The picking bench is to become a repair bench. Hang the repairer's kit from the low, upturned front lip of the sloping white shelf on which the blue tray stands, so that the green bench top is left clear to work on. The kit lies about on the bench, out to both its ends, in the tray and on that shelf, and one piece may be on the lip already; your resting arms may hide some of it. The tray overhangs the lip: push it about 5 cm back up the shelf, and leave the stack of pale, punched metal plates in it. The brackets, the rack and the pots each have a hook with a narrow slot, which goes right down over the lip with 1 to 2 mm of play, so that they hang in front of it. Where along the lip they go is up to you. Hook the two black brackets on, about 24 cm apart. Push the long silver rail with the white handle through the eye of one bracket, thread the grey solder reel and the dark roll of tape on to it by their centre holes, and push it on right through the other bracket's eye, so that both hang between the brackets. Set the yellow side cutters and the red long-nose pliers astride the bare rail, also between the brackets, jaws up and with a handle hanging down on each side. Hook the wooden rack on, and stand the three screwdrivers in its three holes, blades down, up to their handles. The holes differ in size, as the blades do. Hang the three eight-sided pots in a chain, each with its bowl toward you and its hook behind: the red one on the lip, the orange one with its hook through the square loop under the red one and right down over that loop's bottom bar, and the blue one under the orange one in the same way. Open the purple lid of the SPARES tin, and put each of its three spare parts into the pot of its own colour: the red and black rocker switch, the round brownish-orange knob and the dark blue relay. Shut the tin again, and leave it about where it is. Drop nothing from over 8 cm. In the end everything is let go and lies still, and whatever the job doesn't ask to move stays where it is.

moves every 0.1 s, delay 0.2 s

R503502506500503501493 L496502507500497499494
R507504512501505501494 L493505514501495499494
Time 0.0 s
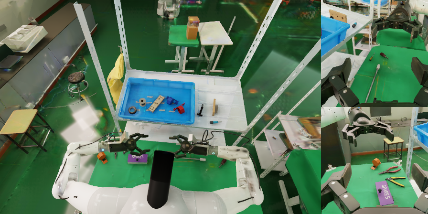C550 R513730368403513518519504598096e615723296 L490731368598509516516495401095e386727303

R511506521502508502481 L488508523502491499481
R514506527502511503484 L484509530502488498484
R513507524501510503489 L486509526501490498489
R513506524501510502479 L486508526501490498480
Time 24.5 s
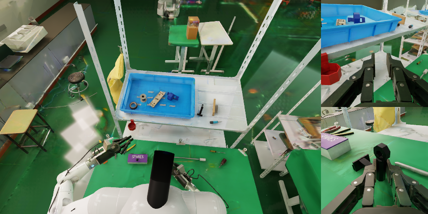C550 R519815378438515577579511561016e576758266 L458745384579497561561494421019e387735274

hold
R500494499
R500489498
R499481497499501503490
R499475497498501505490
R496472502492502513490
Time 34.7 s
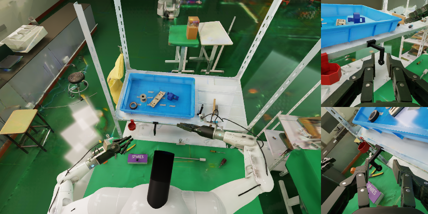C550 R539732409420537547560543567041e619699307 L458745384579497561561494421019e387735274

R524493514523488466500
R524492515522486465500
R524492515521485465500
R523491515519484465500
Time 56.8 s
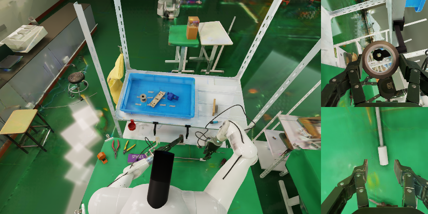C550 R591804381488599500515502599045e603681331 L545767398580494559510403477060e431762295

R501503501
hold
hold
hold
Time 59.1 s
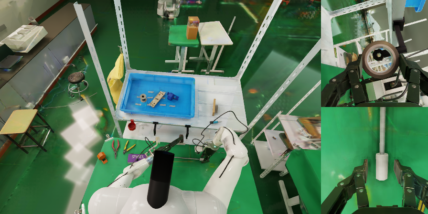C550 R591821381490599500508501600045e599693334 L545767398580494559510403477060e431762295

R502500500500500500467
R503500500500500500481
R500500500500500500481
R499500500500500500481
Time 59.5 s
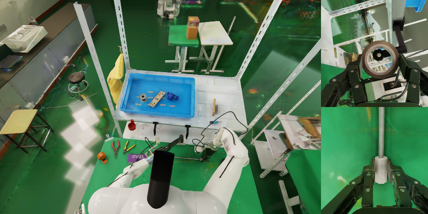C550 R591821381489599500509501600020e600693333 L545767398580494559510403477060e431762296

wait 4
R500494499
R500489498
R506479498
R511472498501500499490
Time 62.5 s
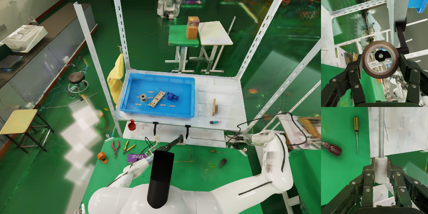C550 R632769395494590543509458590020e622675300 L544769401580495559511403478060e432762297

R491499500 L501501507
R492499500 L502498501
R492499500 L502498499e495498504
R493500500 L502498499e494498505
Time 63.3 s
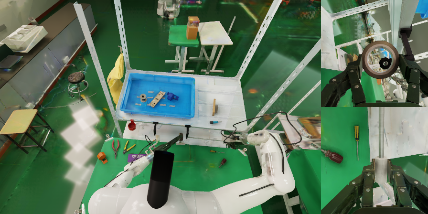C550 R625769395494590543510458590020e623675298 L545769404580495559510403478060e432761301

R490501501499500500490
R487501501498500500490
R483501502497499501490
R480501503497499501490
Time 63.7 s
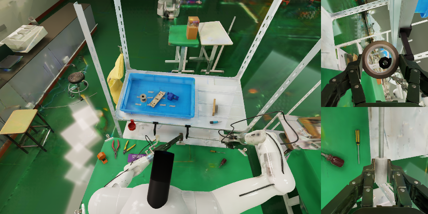C550 R621769396494591542510459591020e622674299 L545769403580495559510403477060e432761301

R475502502497500501490 Le495498504
R473501502497499500490 Le495497504
R473500503497499500490
R471501503
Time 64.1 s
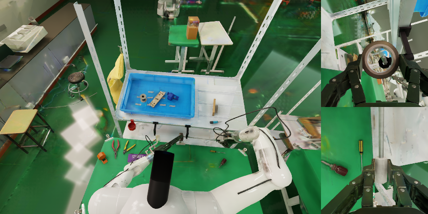C550 R612770397493592538511463592020e620672304 L545769403580494559510403477060e431760301

R471501503498499500490
R475500503498499499490
R482500502
R486500501498499500490
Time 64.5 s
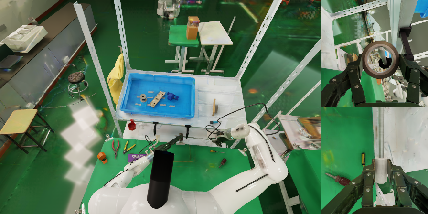C550 R600770398492593535511466593020e617670309 L545769403580494559510403477060e431760302

R488500501
R487500501
R490501500
R492500501 Le495498504
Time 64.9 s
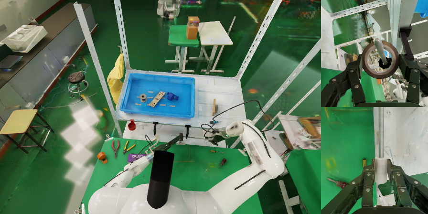C550 R595770399492594533510468594020e615669312 L545769403580494559510403477060e431760302

R496500501 Le495497504
R495500501499500499490e497503506
R494500500e497503506
R492500500
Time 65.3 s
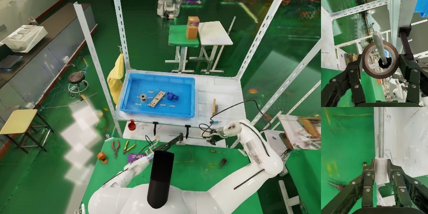C550 R593770399492594533511468594020e614668313 L545769403580494559510403477060e430760303

R496501500
hold
hold
hold
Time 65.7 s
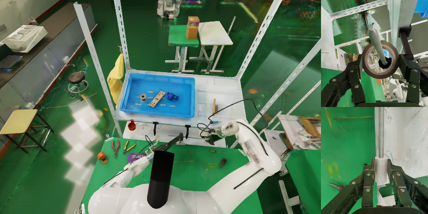C550 R591770399492594532510469594020e614669314 L545769403580494559510403477060e430760303

L500502500500500500505
L500504500
L500504500500500500514
L500502500
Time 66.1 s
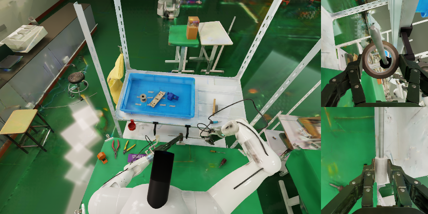C550 R591770400493594532510469594020e614669315 L545771403581495559511403477060e430760303

L500501500500500500510
hold
L500500497
L500500494
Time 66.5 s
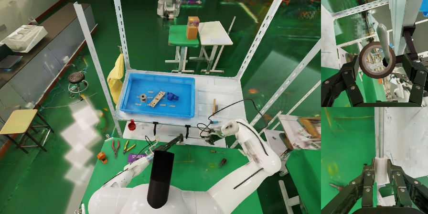C550 R591770400493594532510469594020e614669315 L545771403580495559511403477072e430760302

L498504485
L495505478
L490502474503500501500
L486496475506500502500
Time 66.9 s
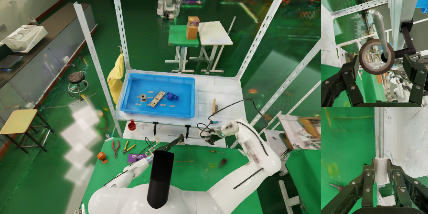C550 R591770400493594532510469594020e614669315 L544772398581495559510403477072e428760299

L477480483515500505506e479495487
L469466490522500507506e474492494
L460454498526499508500
L458448500530498510500
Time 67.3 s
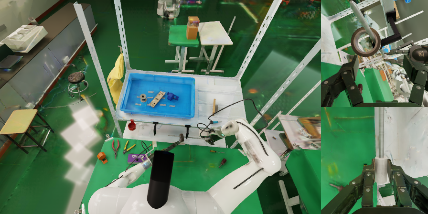C550 R591770400493594532510469594020e614669315 L535765391581488557517411457077e421759292

L458448501530497512500
L459448501530497512500
L463453512527496513500
L467459522523494513500
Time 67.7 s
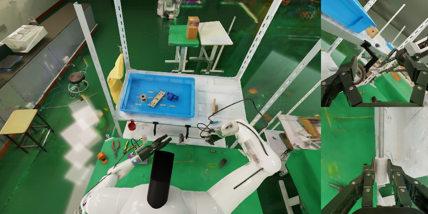C550 R591770400493594532510469594020e614669315 L518744391582475552530441425077e411754294

L474466538516494513500
L480473550509494512500
L481477560506492513500
L483480561505491513500
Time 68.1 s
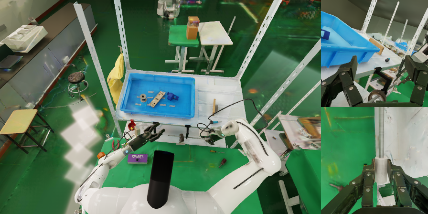C550 R591770400493594532510469594020e614669315 L507729407582477553545467417077e405747303

L479482561504490514500
L476486558502490515500
L466494555499490518500
L458500551497490519500
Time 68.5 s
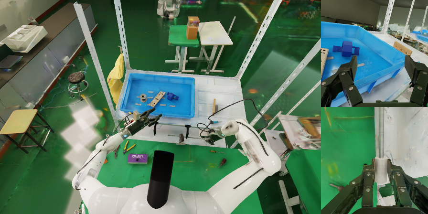C550 R591770400493594532510469594020e614669315 L500722431577489562560481422077e400733317

L449504549496488520500
L448507547494487520500
L449507544496487519500
L451504542497487519500e502448517
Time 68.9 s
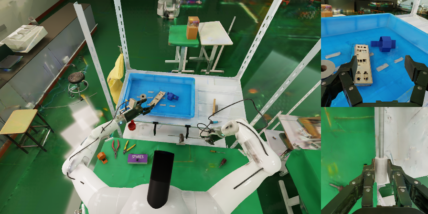C550 R591770400493594532510469594020e614669315 L483725452566514573575492434077e393711327

L465504530498490514500
L478499521501494511500
L491502510500497505500
L499500504
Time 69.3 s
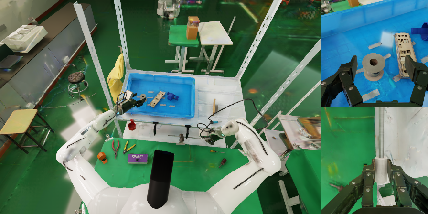C550 R591770400493594532510469594020e614669315 L468727465551528581584505446077e393695332

hold
L502501499
hold
hold
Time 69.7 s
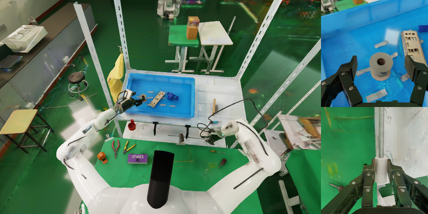C550 R591770400493594532510469594020e614669315 L468727466549528582584507447077e394692333

hold
hold
L502505504
L504509508
L508515510
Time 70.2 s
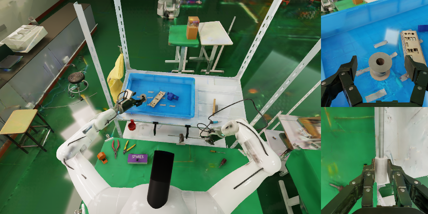C550 R591770400493594532510469594020e614669315 L468727467549528582584508447077e395693334

L509516511
L508515510
L506509505
L505507504
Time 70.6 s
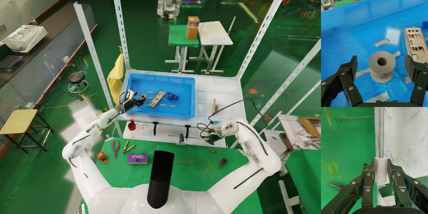C550 R591770400493594532510469594020e614669315 L470733471549528582584508447077e398698337

L504507505
L505508505
L505507504
L504505503
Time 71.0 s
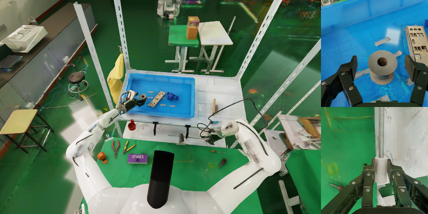C550 R591770400493594532510469594020e614669315 L471736473549528582584508447077e401701338

L504506503
L504507504
L503505503
L503502501499499499460
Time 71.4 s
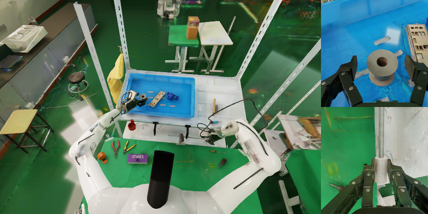C550 R591770400493594532510469594020e614669315 L472738475549528582584508447077e403702339

L502501500499499499460
L501499500501500501460
L499500500500500500460
L500500500500500500460
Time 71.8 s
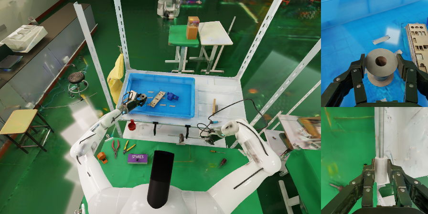C550 R591770400493594532510469594020e614669315 L473738475549529582585507447052e403702340

L500500500500500500460
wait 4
L500495498
L500490496
L502479491502501501490
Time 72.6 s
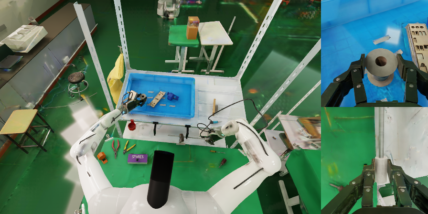C550 R591770400493594532510469594020e614669315 L473738474549529582585507447052e402701339

L505473485503503503490
L515472476505507506490
L523473469507510507490
L520468462505513503490
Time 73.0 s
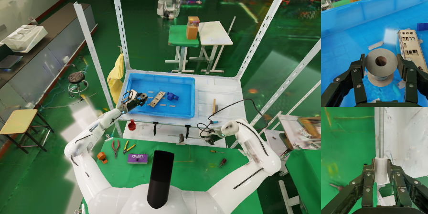C550 R591770400493594532510469594020e614669315 L476729468552528581581512443052e398696336

L512461459504514498490
L502449458501513491490
L496449457499513488490
L496453458498512485490
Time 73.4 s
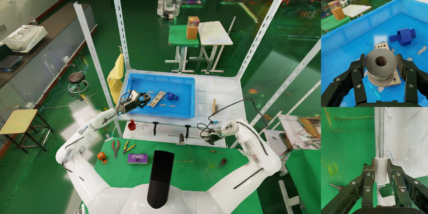C550 R591770400493594532510469594020e614669315 L482714450567523570568517429052e392696330

L501466456496511484490
L510496454490511479490
L515516455485510475490
L519538455480510473490
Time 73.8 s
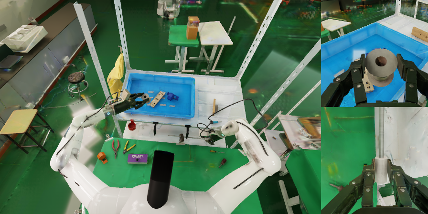C550 R591770400493594532510469594020e614669315 L482699433582508557557497418052e388702324

L521539456480509472490
L522542457479508472490
L523540457479507473490
L522539458478506474490
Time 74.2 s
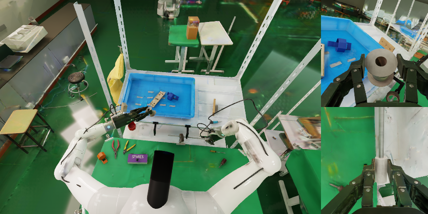C550 R591770400493594532510469594020e614669315 L490715414589491545537454419052e389718317

L522539458478506475490
L522538458478505476490
L521539459477503477490
L520539460477502478490
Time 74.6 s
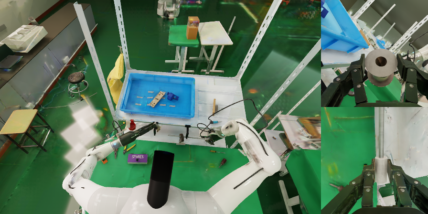C550 R591770400493594532510469594020e614669315 L498731397586476544510422438052e395736307

L520538461477501479490
L516539479480497483490
L512539495483493488490e530527469
L502536525487487494490
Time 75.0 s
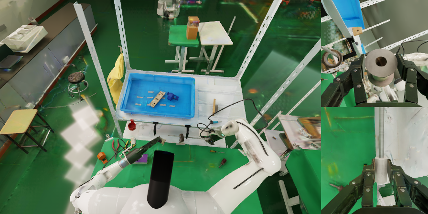C550 R591770400493594532510469594020e614669315 L505748382579469553486407466052e404750294

L497536546490483500490
L493532555492482502490
L494531553492484503490
L496523540494488502490
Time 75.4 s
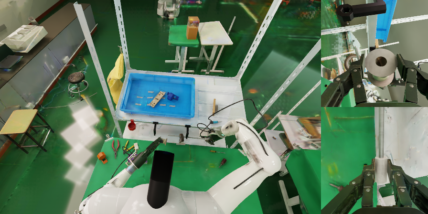C550 R591770400493594532510469594020e614669315 L506763398565477572491403477052e415758287

L497513528496492501490
L498506514498496500490
L498501506
L499498502
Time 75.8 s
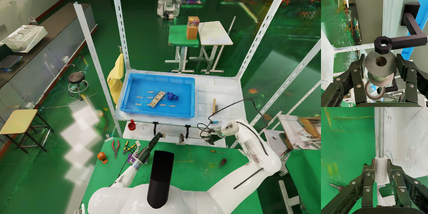C550 R591770400493594532510469594020e614669315 L505770410556484581497402483052e423761287

L499498501
L499498501
L499498501
L499498501
L499498501
L499498501
L499498501
hold
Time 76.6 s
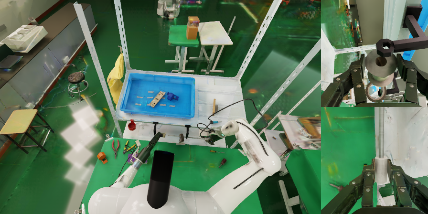C550 R591770400493594532510469594020e614669315 L505770410556484581497402483052e423761287

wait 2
R499500500
R497500501
R493500501499499500490
R490500502
R485501502498500501490
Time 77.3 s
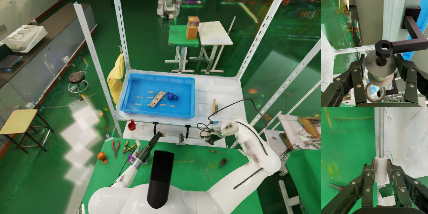C550 R590770400493595532510469595020e613669316 L505770410556484581496402483052e423761287

R481501502
R478500502498500500490
R476500502
R477500502498499500490
